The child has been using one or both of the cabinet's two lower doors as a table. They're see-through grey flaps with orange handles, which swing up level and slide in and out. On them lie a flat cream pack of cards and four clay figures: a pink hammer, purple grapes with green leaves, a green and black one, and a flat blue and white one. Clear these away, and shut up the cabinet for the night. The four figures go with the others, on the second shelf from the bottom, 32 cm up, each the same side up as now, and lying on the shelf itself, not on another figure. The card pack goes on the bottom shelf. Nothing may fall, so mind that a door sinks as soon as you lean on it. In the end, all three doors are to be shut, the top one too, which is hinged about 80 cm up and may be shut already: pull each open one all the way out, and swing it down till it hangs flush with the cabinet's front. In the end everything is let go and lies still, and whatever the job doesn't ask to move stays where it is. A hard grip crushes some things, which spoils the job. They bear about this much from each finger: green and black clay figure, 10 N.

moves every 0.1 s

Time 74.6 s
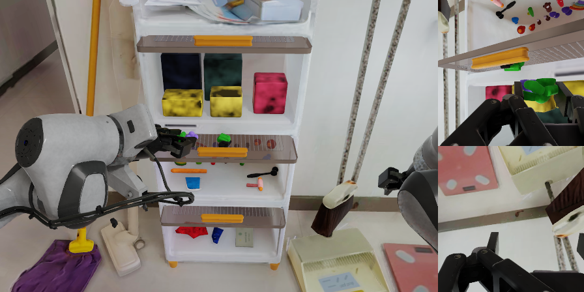C534 R606636402513587548404500527089e611624260 L481606416555543572422496563043e384615278

L513505470506493494490
L515505471506493494490
L517510471505491494490
L518516473505489495490
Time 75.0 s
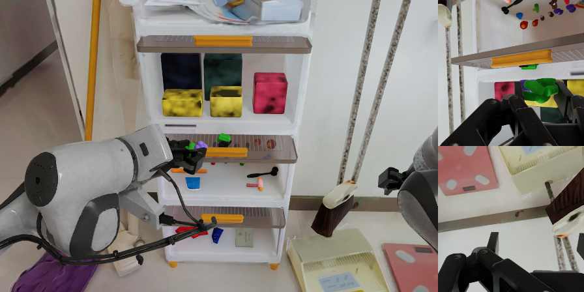C534 R606636402513587548404500527089e611624260 L487607408552538576419495558043e387621271

L518525477503487496490
L518533482502486497490
L509525490501489497490
L507530497499489498490
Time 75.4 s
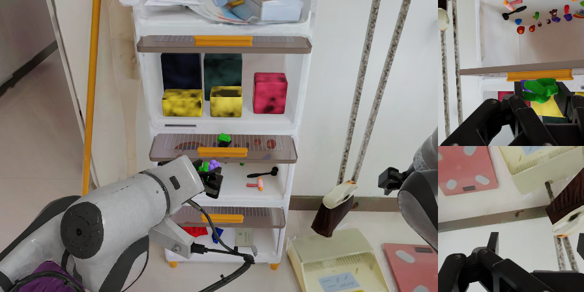C534 R606636402513587548404500527089e611624260 L494615400542536583412495547043e397630263

L507534500498488498490
L508535500497489499490
L510538505497488499490
L509540509498488499490
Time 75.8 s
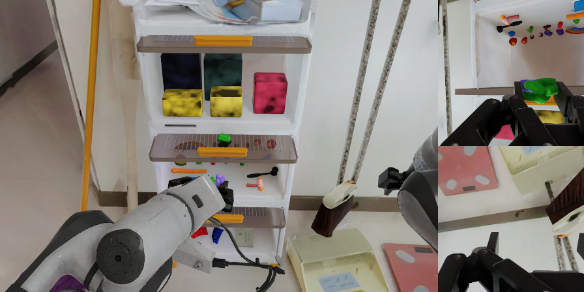C534 R606636402513587548404500527089e611624260 L498626400533538587407496537043e404634260

L508536511498489498490
L507536517499489498490
L507536523500489497490
L507531523500491497490
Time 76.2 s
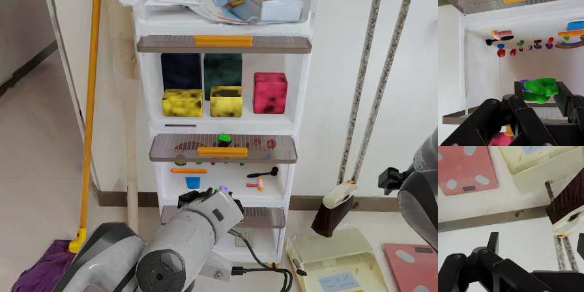C534 R606636402513587548404500527089e611624260 L500637404521539590403495525043e415637258

L509530529501491497490
L510530534502492496490e553497508
L512531538502493496490
L511523530501495496490
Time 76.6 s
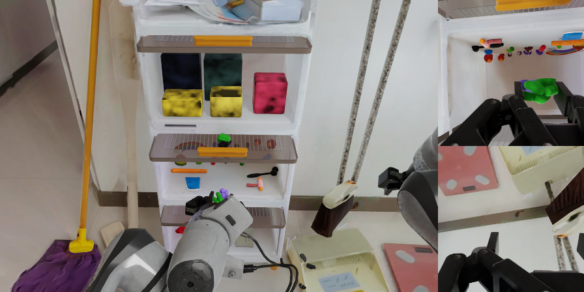C534 R606636402513587548404500527089e611624260 L501646413512536593401495515043e428638259

L511523531501495496490
L512524532501495495490
L513529535502495495490
L510522529501496496490
